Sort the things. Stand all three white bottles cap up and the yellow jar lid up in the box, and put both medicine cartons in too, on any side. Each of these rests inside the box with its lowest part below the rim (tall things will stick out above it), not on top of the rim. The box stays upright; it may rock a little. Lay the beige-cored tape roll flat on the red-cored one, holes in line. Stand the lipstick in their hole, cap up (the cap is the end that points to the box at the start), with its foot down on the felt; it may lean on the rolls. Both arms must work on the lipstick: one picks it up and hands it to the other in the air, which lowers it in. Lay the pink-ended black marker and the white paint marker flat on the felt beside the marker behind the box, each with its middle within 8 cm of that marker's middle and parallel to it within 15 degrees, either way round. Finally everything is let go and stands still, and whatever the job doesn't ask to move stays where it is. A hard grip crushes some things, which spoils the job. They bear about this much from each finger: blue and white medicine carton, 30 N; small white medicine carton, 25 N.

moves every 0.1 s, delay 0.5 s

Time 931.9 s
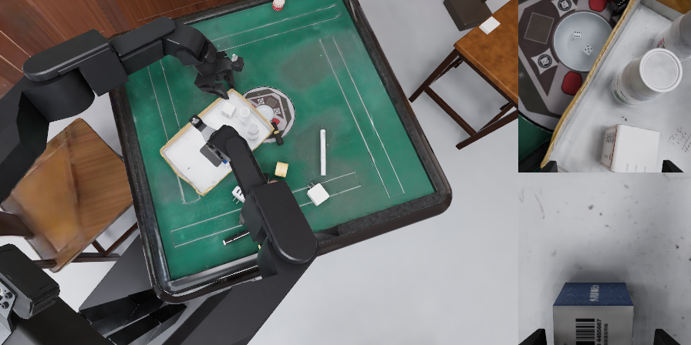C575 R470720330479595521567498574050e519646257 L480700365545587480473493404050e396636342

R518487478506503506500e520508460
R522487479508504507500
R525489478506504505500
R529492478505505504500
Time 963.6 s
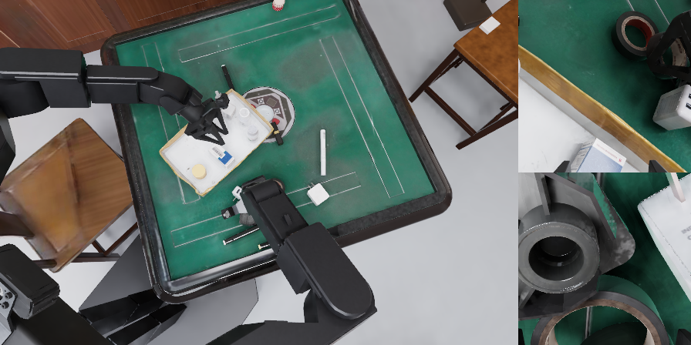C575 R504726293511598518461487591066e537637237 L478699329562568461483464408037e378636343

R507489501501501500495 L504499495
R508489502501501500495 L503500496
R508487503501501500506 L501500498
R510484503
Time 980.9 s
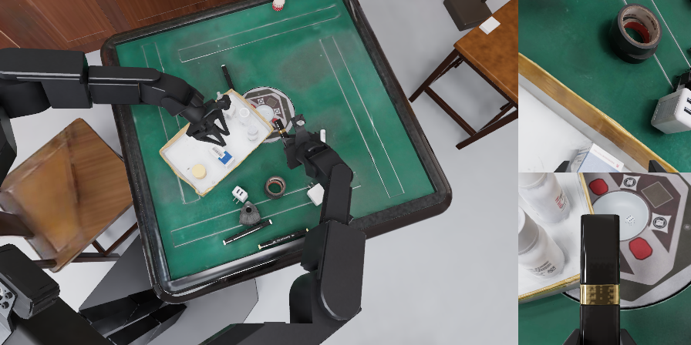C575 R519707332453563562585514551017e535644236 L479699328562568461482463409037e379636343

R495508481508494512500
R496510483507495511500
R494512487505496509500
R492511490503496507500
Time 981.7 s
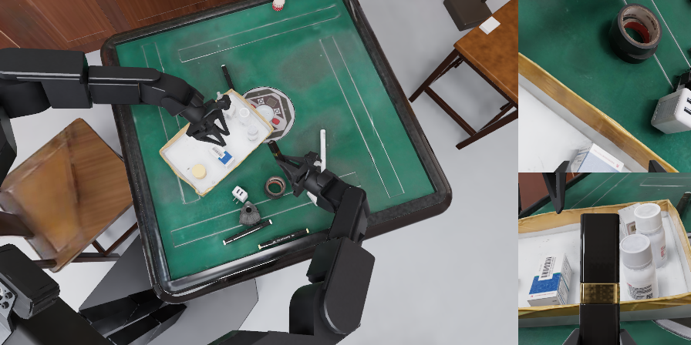C575 R514701316424520561565519574017e536649230 L479699328562568461482463409037e379636343

R497512490500498502500
R497512489500498502500
R498513490500498501500
R497513492
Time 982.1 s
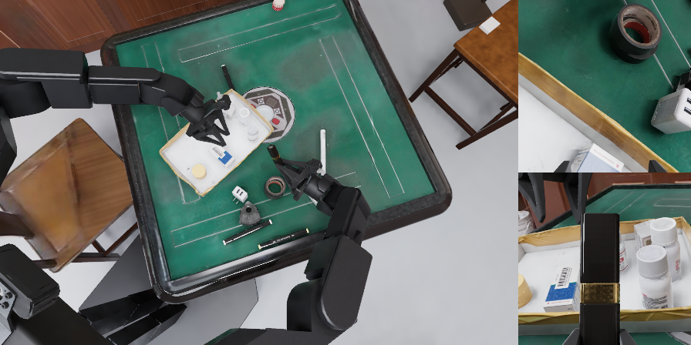C575 R514701313421511560561519577017e535650231 L479699328562568461482463409037e379636343

R497512495497499499500
R498510497
R497510497
R498509497
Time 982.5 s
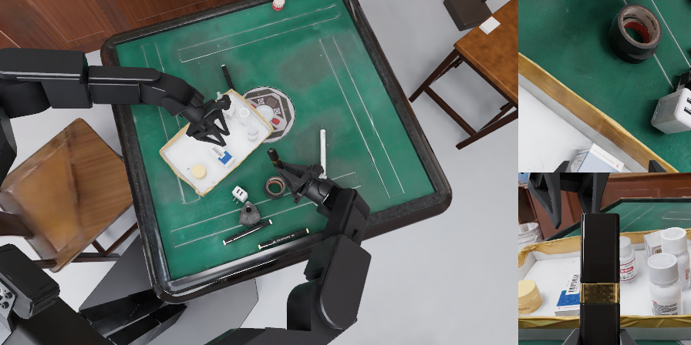C575 R513700311419505558558517580017e535650232 L479699328562568461482463409037e379636343

R498510496
R499508497
R499506498
R499503500
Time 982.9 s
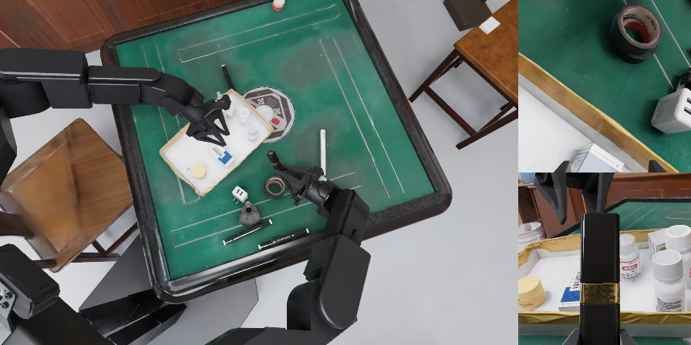C575 R513701310418505558557517580017e535650232 L479699328562568461482463409037e379636343

R498501501
R497501501
R498500501
R498500501
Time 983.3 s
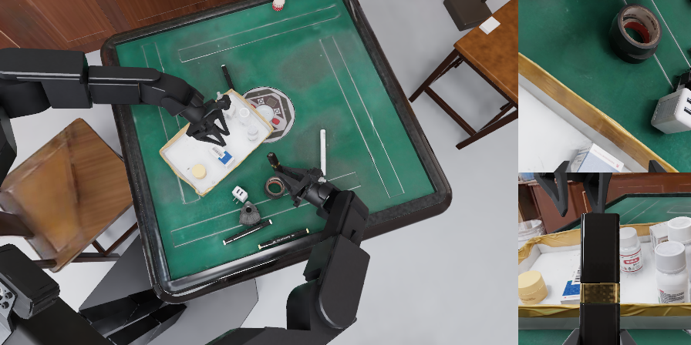C575 R513703309418506557558518580017e535650232 L479699328562568461482463409037e379636343

hold
hold
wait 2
L506487501501503496500
L513474502502507491500
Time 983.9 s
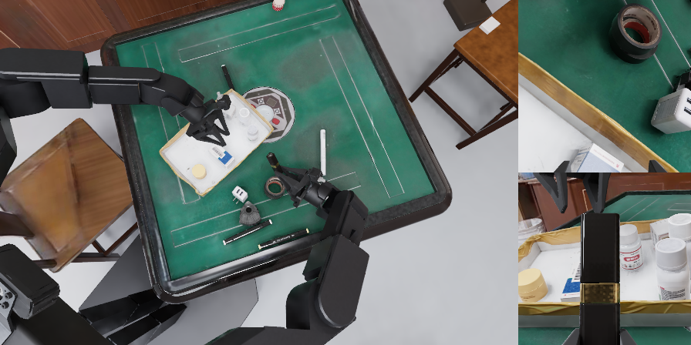C575 R513703309418507557557519580017e535651232 L479699328562568461482463409037e379636343

L520469504503509487500
L523469506503509486500
L525472507503509486500
L527476507503509485500
L527489505501507487500
L525498504501505490500
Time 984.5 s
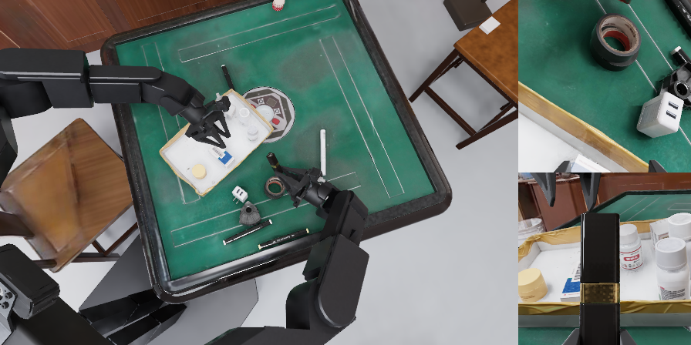C575 R513703309418507557557519580017e535651232 L481695325563563455472464411037e380636343

L518503504501503494500
L514502503500501496500
L509505502500501498500e510510495
L508506499500501498500
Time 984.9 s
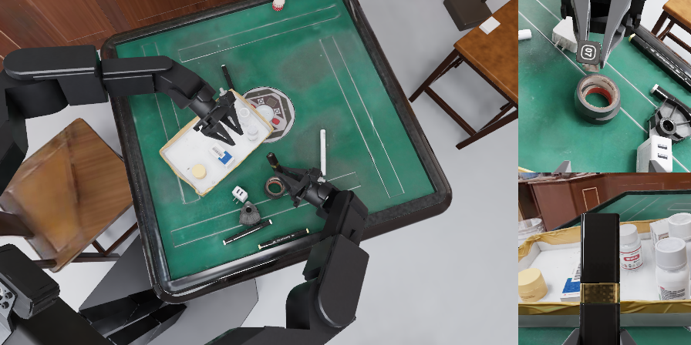C575 R513703309418507557557519580017e535651232 L489686323567550445451474417037e387636343

L508505499
L505503500
L505501500
L505503499
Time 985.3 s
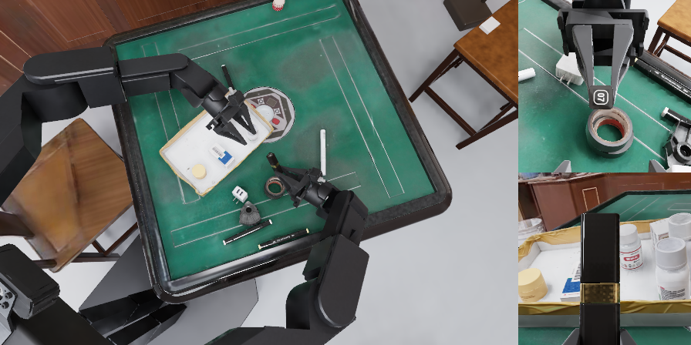C575 R513703309418507557557519580017e534651232 L496685323568544441443481420037e396638341

L506504497
L505504498
L503502500
L501501502
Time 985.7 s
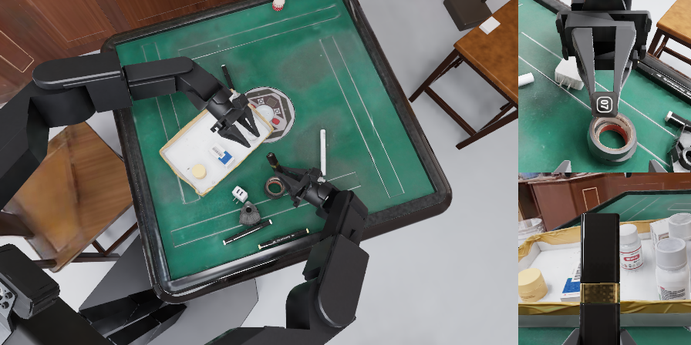C575 R513703309418507557557519580017e534651232 L498687322568543441442481421037e398641340

L501501502
L501501502
L501501502
hold
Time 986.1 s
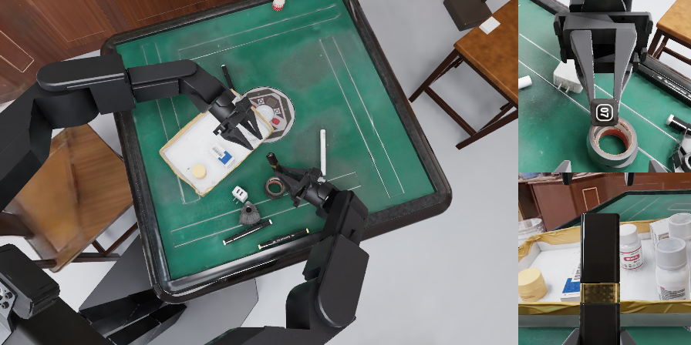C575 R513703309418507557557519580017e534651232 L500688321568543440442481421037e400642339

hold
hold
hold
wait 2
L506504494
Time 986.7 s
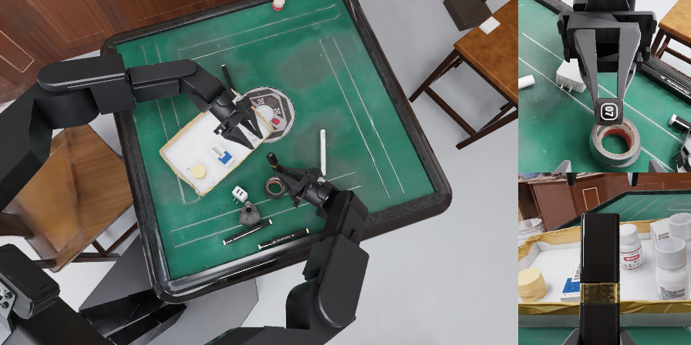C575 R513703309418507557557519580017e534651232 L500688321568543441442482420037e400642339

L512509488501500501500
L515510483
L513509484
L508508491
L506507495
L505507495
L505506494
L504506494
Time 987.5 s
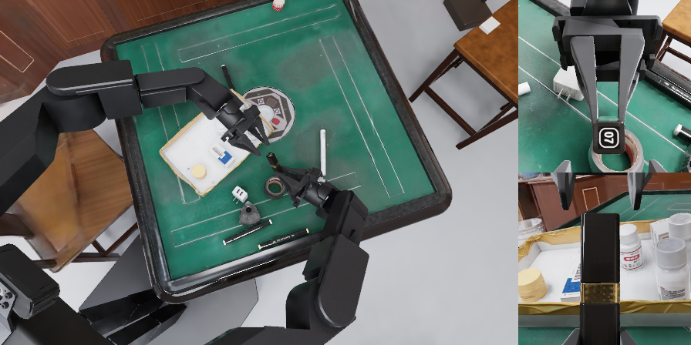C575 R513703309418507557557519580017e534651232 L505691317568543441442482420037e404644337

L503505497
L503505497
L503505496
L503504496
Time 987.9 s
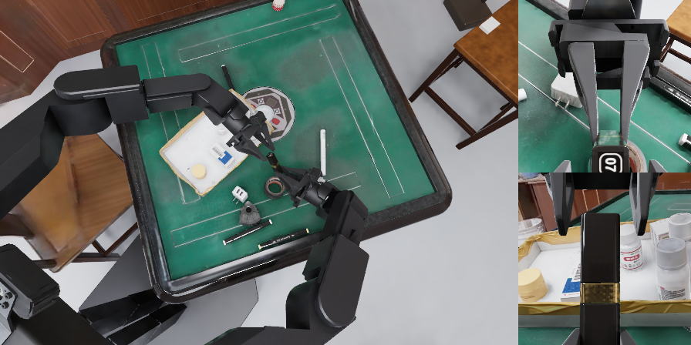C575 R513703309418507557557519580017e534651232 L509693314568543441443482420037e407645336

L502503497
L501502500500500500495
L499501500501500500495
L499502500501500501492
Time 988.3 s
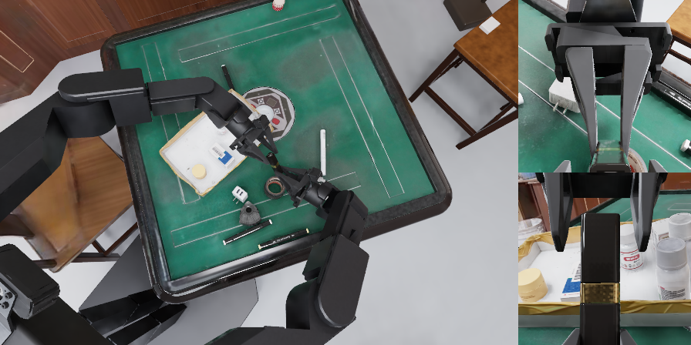C575 R513703309418507557557519580017e534651232 L510694313568543441443482420037e409646335

L498501499500501501492
L498501499500501501492
L500500500500500500492
L500499500500500500492
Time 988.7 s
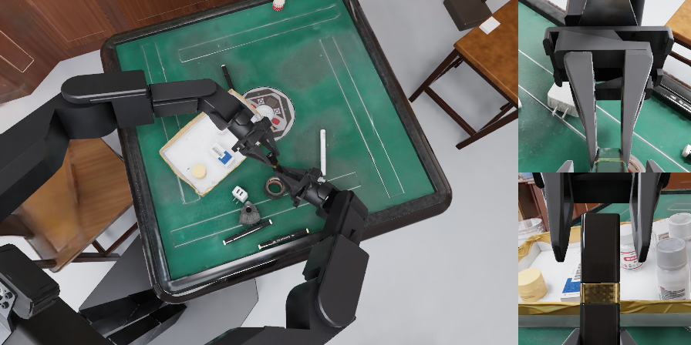C575 R513703309418507557557519580017e534651232 L511694312569543441443482420033e410646334

L500499501500500500492
L500499500500500500493
L500499500500500500495
L500499500500500500495
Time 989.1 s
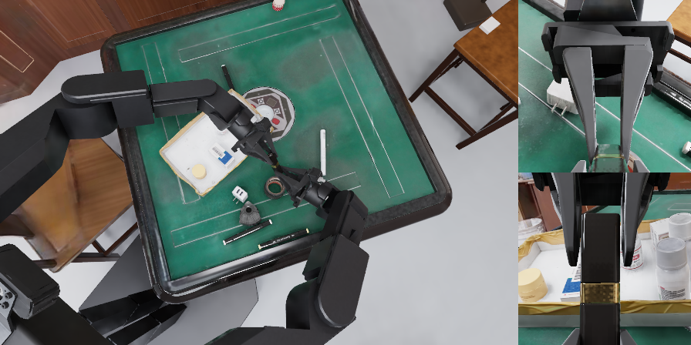C575 R513703309418507557557519580017e534651232 L511695312568544441443482420021e410646334

L500499501500500500506
hold
hold
hold
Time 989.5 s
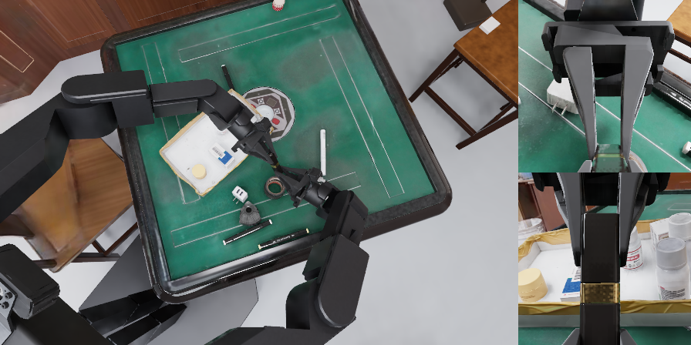C575 R513703309418507557557519580017e534651232 L511695312568544441443482420017e410646334

R500500500500500500516
R500500500500500500516
R500500500500500500511
hold
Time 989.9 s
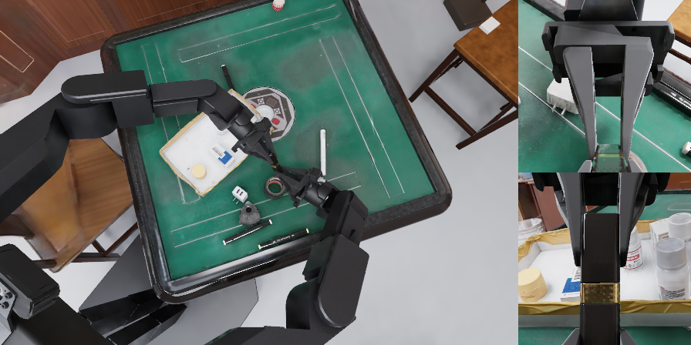C575 R513703309418507557557519580017e534651232 L511695312568544441443482420017e410646334

hold
hold
hold
R511497494500501499500
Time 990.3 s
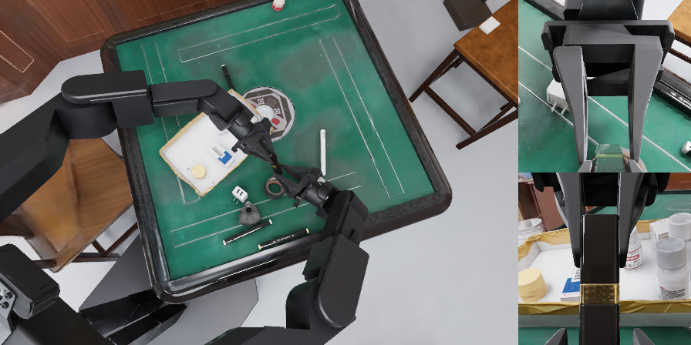C575 R513703309418507557557519580031e534651232 L511695312568544441443482420017e410646334

R522493489
R527496485497504497500
R533498484494508495500
R533495486493511495500 L499502498503497504500
R526497491490512492500 L497505494507494508500
R519492496492511493500 L496498486509495509500
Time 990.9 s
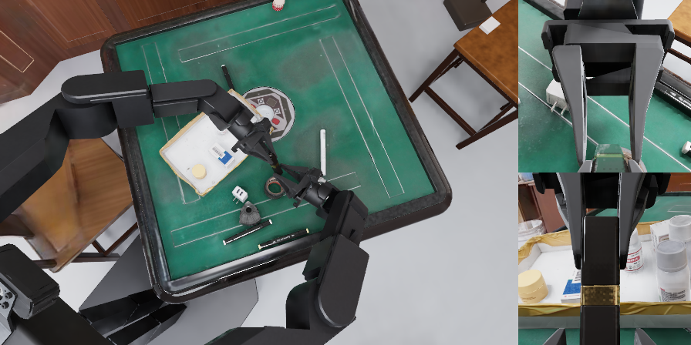C575 R513703309418505557557519580031e535650231 L511695312568544441443482420017e410646334

R519489496492510493500 L497494488510494510500
R520490496491510492500e512482475 L500494482511495509500
R518494495490510492500 L503494476511496509500
R516496494489509492500 L503493478511496509500
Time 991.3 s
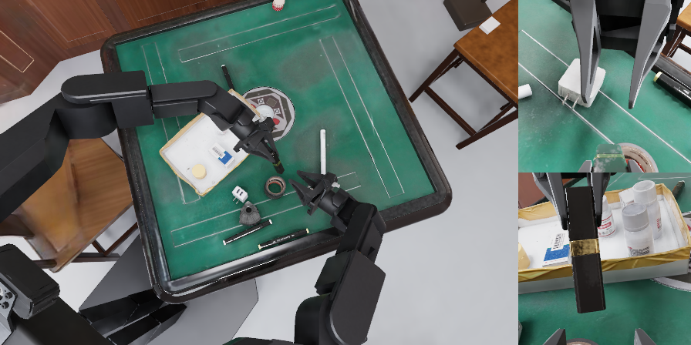C575 R525704305427522564568522570031e539648224 L512696313569549447448482416017e410646334

R515496496490508492500 L504494480510495509500
R514499497490509492500 L505495478510496509500
R515500498490510493500 L505497479511496510500
R508504496492506495500 L505499483508498507500e517502491
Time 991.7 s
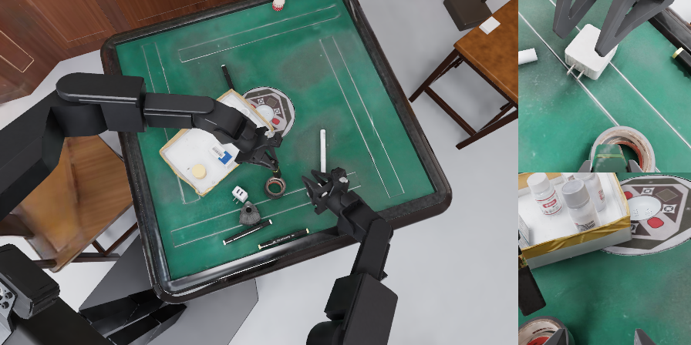C575 R535704306445543572584523550031e543644213 L512699308563570466464487407017e408645335

R504506497495504497500 L505501486504500502500e511505493
R503507498496503498500 L503504492501498501500
R501507498497502499500 L499507494502499503500
R499503498 L500506492
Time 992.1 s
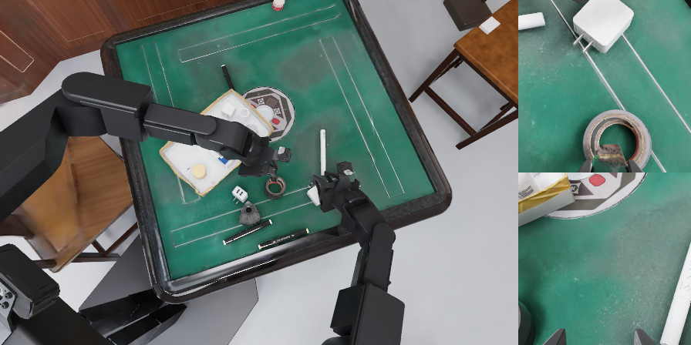C575 R542705306461559571592520534031e545640209 L512700305554582482476494403017e412644334

R498500499 L501505492
R498499499 L500508495
R498499499 L500511496499500500500
R498500499 L500512496
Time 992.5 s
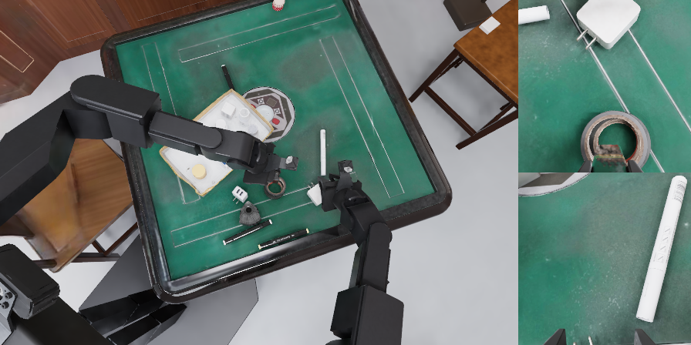C575 R546709305469566568595517526031e546639208 L513699303550586490480500402017e417643332

R498500499 L500511498
R498499499 L500507498
L501504497
L501503497
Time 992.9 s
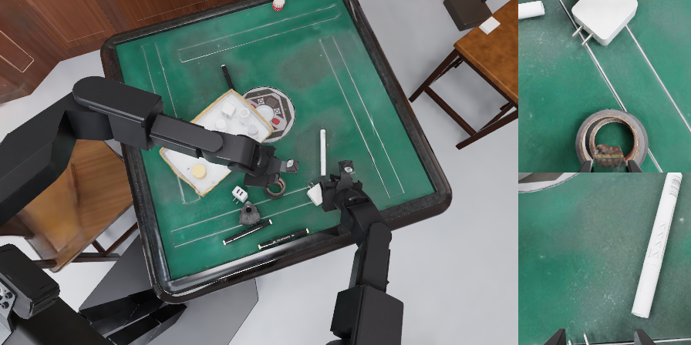C575 R546709305470567568595516525031e546639208 L513701301549587490479501402017e418644332

L501503497
L501503497
L501503497
L500503497
